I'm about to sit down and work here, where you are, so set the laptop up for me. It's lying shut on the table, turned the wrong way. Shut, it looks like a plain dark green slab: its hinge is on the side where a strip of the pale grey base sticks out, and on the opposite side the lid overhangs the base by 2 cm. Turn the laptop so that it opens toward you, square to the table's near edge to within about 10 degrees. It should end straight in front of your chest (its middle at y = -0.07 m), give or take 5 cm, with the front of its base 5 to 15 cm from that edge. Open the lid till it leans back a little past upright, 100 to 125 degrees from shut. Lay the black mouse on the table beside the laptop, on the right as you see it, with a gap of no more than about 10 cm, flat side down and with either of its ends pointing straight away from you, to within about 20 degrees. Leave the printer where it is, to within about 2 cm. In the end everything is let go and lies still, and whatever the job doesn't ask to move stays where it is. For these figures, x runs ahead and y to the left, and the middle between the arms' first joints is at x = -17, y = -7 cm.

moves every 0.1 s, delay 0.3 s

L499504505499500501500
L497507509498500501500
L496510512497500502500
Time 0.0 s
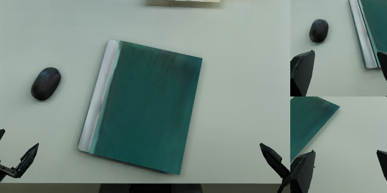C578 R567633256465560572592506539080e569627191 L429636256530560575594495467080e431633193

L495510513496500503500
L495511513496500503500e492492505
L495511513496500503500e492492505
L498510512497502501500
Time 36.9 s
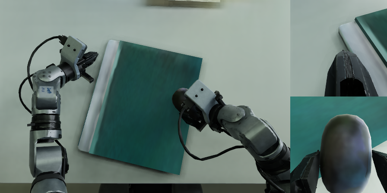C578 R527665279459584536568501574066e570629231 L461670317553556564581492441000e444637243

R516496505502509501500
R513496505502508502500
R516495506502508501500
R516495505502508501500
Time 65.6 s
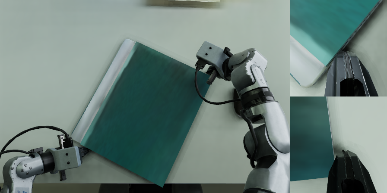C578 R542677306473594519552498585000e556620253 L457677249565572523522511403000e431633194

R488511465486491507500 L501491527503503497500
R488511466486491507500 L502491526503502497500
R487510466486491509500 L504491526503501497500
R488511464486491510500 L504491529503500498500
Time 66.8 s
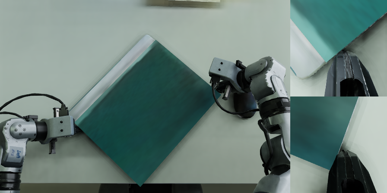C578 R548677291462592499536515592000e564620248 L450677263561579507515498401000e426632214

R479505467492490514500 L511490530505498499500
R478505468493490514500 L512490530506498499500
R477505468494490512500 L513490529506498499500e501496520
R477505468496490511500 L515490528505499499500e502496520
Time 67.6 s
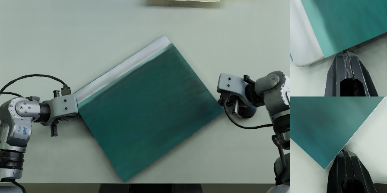C578 R549677281452588495524519595000e570620240 L449677275553584508524495403000e426631224

R474502472497492511500 L521490525504498496500
R474502471498492511500 L522490526504496496500
R474502472498492511500 L523491525504496495500
R473501472498492510500 L524491525504496494500
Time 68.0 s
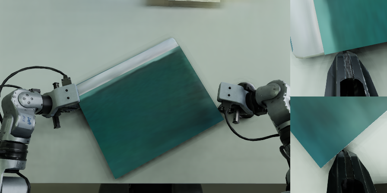C578 R549677276451587496520516597000e574618236 L449677280550586511532494405000e427631228

R472501472498492510500 L536488529504498491500e512502522
R475500473498493509500 L528484535506495493500e511499523
R476499473498494509500 L533487532502493491500
R500500500500500500500 L500500500500500500505
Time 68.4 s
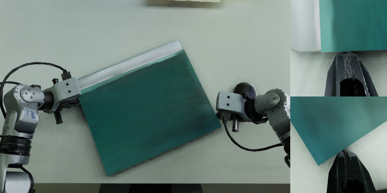C578 R546677271450586497515512598000e576617232 L447677283546587515540494409000e429631231

R500500500500500500500 L500500500500500500505
R499501498 L501497491501505500505
R499501497 L505498502500499499505
R499501497 L500497501501500500505e500500500
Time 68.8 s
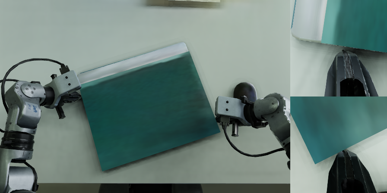C578 R546676270451587497514512598000e577616231 L448677284547587515541493409000e429632232

R499501497 L500498502500500500505
R499501497 L500498502500500500505
R499501497 L500498503501500500505
R499501497 L500498503501500500505
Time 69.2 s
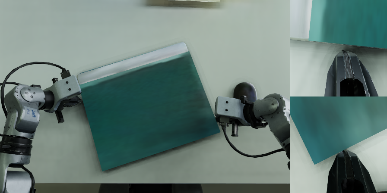C578 R546676270451587497514511598000e577616230 L449677283549586515542492409000e429631230

R499501497 L500498503501500500505
R499500498 L500498503501500500505
L500498503501500500505
L501498502501500500505
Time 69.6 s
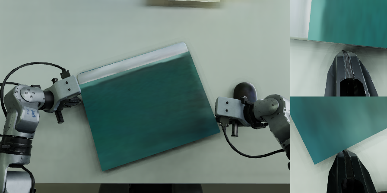C578 R547676270451587498514511598000e577616230 L449677284549586515542492409000e429631230

L501498502501500500505
L501498501500500500505
L500499501500500500505
L500499501500500500505
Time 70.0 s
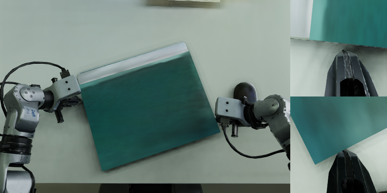C578 R547676270451587498515511598000e577616230 L449677284548586515542492409000e429631231

L500500500500500500505
L500500500500500500505
R499501497497500502500 L498497504502501501500
R498504495495500504500 L498496510503503502500
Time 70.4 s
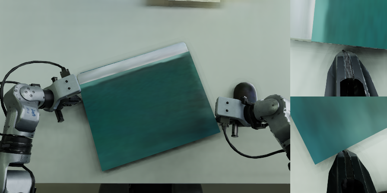C578 R547676269450587497515511598000e577616230 L449676284548586516542493409000e429631232

R498504496495500503500 L498498509503503502500
R492504495497500502500 L501502504
R486504493 L505505500
R486504493 L505505501
R482502492498497504500 L509503502501501498500
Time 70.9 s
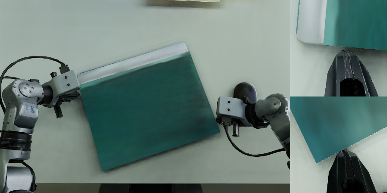C578 R547677269448585495515515598000e577617231 L449675287547586517540496408000e429631233

R479501491497496507500 L514501502501502496500
R480500491497495507500 L515501502502503496500
R477499489497494509500 L520498503502504494500
R473498488497493510500 L525496504503505492500
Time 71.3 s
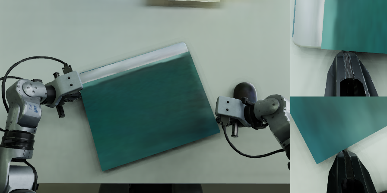C578 R547677269450587496518515597000e577616230 L450676287547587517540496408000e430631233

R473498488497493510500 L523495504503505492500
R473497484498493510500 L525494509503502492500
R472496479500492510500 L527494514502499492500e507501511
R473497481499492509500e501504493 L526493512502500492500e506500510
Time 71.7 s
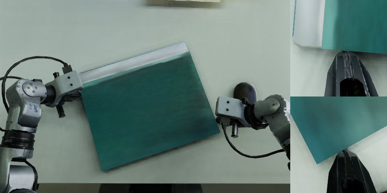C578 R547677268450586496518515597000e577616230 L450677288547586518541496409000e430631234

R472497481501493509500e502504491 L527494511501500491500
R468495481505492509500 L527494511501500491500
R470494483502491510500 L527495510501501491500
R467494486505491510500e501502492 L527494508500502491500
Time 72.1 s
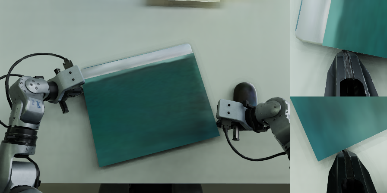C578 R546676265449586494517516597000e578615228 L451676292547585522547497412000e431631236

R467493483506491510500 L542496508501505487500e514507511
R474494487504493509500 L533495513501500489500e513505511
R473493492506494509500 L537496512501500487500
R475494493507494507500 L534495508502503488500
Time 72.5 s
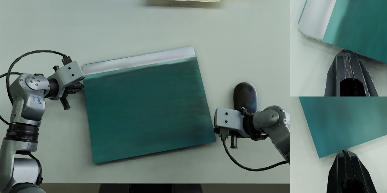C578 R543676260447584493512516598000e579614225 L450676295546585525552498414000e432631237

R476494492505494507500 L535495507502503488500
R479494495505495507500 L534495505501504489500
R479494495505495507500 L534494504501504489500
R480494496505495507500 L534494503501505489500
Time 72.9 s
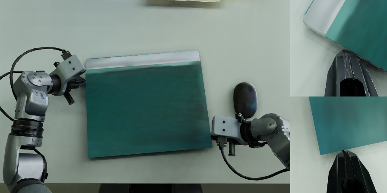C578 R542676257447585494511514598000e580613223 L452677299547583530559496419000e434632239

R480493497505496506500 L534494503501505488500
R480493497505496506500 L534493503501506488500
R481493498505496507500 L533493502501506489500
R481493499505496507500 L533493501501507489500
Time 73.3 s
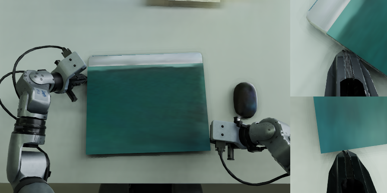C578 R541676255447584494509512599000e580612221 L453677301547581533562496422000e436633240

R482493500505496507500 L532493500501507489500
R482493501505496506500 L532493500501507489500
R482494501505496506500 L532493500502507490500
R482494500505497506500 L533493501502507489500
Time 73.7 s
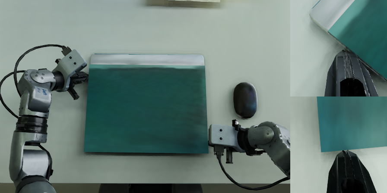C578 R540676253446584494508512599000e581612221 L454677303549580535564495424000e437633241

R482494500506497506500 L533493501502507489500
R482494500505497506500 L533493500501508489500
R482494499505496506500 L533493501502508490500
R482495499505496506500 L533493501502508490500
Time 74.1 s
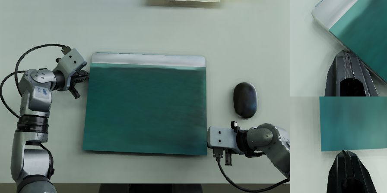C578 R539675252446584495507511599000e581611220 L454677304550578537566494425000e437633241

R482494499505496506500 L533493501502507489500
R483494499504496506500 L533493500501507490500
R483494500504497506500 L532493499501508490500
R484494501504497506500 L531493497501509491500
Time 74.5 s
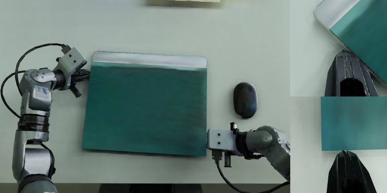C578 R539675251446584496507509599000e581611220 L455677305551577539566494425000e438633242

R485494502504497506500 L531493497501509491500
R500500500500500500500 L500500500500500500500
hold
L506500500
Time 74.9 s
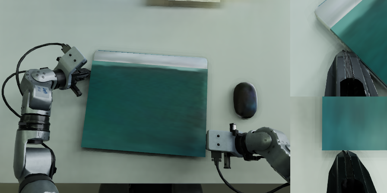C578 R538675251446584496506509599000e581610219 L455677305551576540567494426000e438633242

L506500499
L506500499
L506500499
L506500499
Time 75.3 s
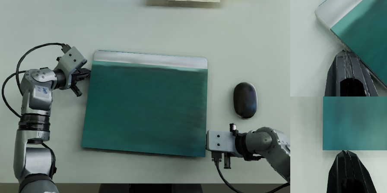C578 R538675250446584495506509599000e581610219 L455677305551576540567494426000e438633242

L506500499
L506500499
L506500499
L506500499
L505500500
R504489501507499501516 L500493500
R509479501513499501516 L496485500
R507476503519498501512 L496477500502500498505
R502479508523498501500 L496471502504497498505
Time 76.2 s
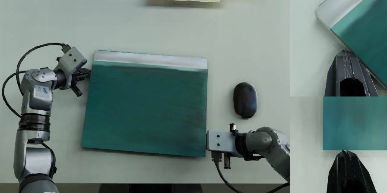C578 R538674250445584496505508600005e581607219 L455677305551576540567494426000e438633242

R497484507522498501508 L492473500505495498509
R498488505521497500507 L486481497504493500509
R499491504518497499500 L482485496503492500505
R499493502517498499509 L481487496504492500513
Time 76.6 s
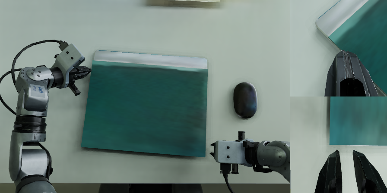C578 R540667249444582513504487599020e582597216 L457669305555573541566493425004e436633240

R500495500517498499509 L479489494504492500513
R500496498516498499505 L478490494504492501507
R500497496516497498511 L479489495505492501513
R500498496516497498511 L478490494505492501513
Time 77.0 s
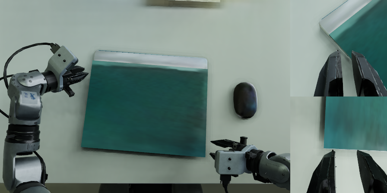C578 R539664250442577529503467594031e581591216 L453666302554571546570493429019e433633236

R500498495515497498505 L478490494504492500507
R501498495515498498511 L477489494504492501513
R501499494516498498510 L477489494504492501512
R501499494516498498506 L478491493504493501506
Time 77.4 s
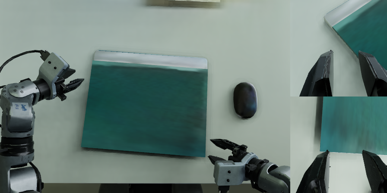C578 R538662249441569542502450586042e580590216 L450663299552568552574494434032e431635230

R501499494515497498511 L478491494504493501513
R500498494513497498510 L479491494504493501512
R500499493512498498505 L480491495504493502507
R500499494511498498500 L481492496504494502500
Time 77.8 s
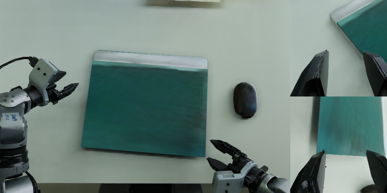C578 R537661248441561553501435576057e581591215 L445661296551565557578494438049e430635225

R501500494510498498511 L482493496503494502512
R500500494509498498511 L483494496503495502512
R500500494508498499505 L484494496502495501507
R501500494507498499500 L485495496502495501500
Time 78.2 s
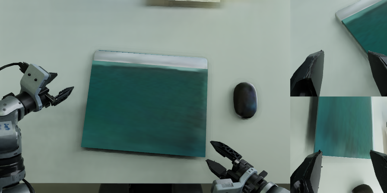C578 R536660247440552560500424565069e581593213 L441659293548562562581495442064e429636221

R501500494507498498500 L486496496502495501500
R502501494506499498500 L487497496502496502500
R502502494505499498500 L487497497501496502500
R501503495504499498507 L488497497501496502512
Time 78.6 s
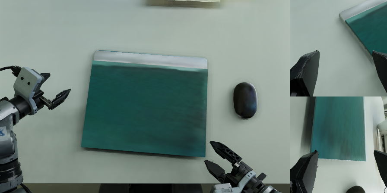C578 R536659247439547564499419559072e581594211 L440658292547560565583495444067e429636219

R502505495503499498507 L488498497501496502512
R502505495503499498500 L487499497500496502506
R502505494503499498500e500506489 L487498497500496502500
R502505494503499498500e500506489 L488498497500496502500
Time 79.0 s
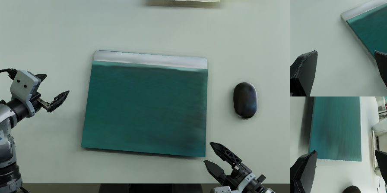C578 R535659247439543566499416554078e582596209 L438657291546558567584496445078e429636218

R502505496503498498500 L488499496501496502500
R501504497504498498500 L488499496501496502500
R501505496503498498500 L487499496501496502500
R501505495503499498500 L488497497501497503500
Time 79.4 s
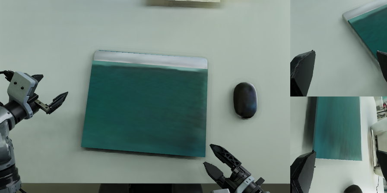C578 R535660246439542567499415552079e582598206 L437656290545558568585496447079e429636216

R501505495503499498500 L488498497500497502500
R501505494503499498500 L488498497500497502500
R501504495502499498500 L489499497500497502500
R502503495 L490500498500497503500
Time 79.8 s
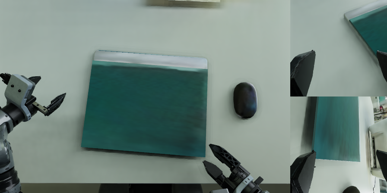C578 R535661246439539569499413549079e582601205 L436656290544556570586496448079e429637215

R502503495 L491500498500497503500
R502503495 L491500498500497503500
R501503495 L491500498499497502500
R501502497 L493500499
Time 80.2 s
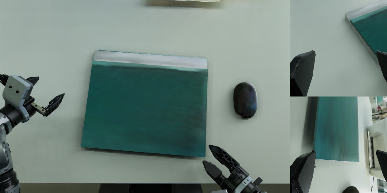C578 R535661246439538569499412547079e581602204 L436655289544556570586497449079e429636215

R501501498 L495501500
L496501500
L497501500
hold
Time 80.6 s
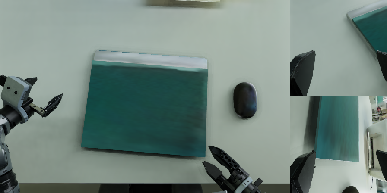C578 R535662245439538569497412547079e581602204 L434655289542557571587497450079e429636214

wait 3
R500506500
R500512499
R500512499
R501513498
